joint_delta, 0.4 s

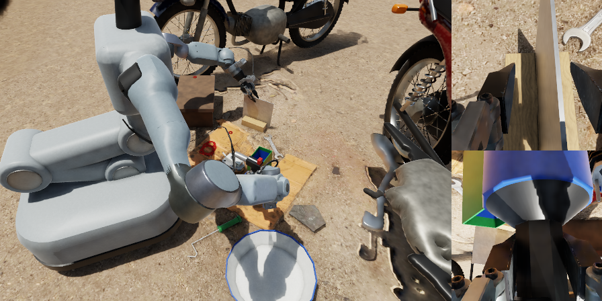R joints -30 13 -44 95 -143 -13 38, 345 -223 249, 18 75 -64, -98 21 -3, 32. L joints 28 -47 9 -47 -19 7 51, 617 337 188, 46 -51 -73, -76 -65 -3, 41. Camera -20 -871 1109, 24 66 -71, 94 -35 0

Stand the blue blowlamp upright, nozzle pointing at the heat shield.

R510466518600553576432468 L500500500500500500500501
